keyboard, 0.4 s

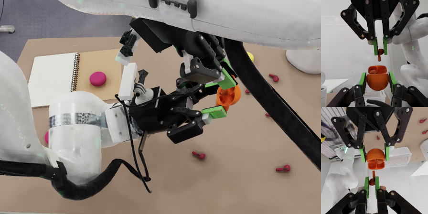R 75 377 350, 58 80 -17, 26 1 96, 16. L 73 444 360, 88 -45 -15, -17 -1 -99, 49. Camera 694, -6 78 62, 100 8 0

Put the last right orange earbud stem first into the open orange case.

R> a3 f24 i2 l1 x16 L> x40
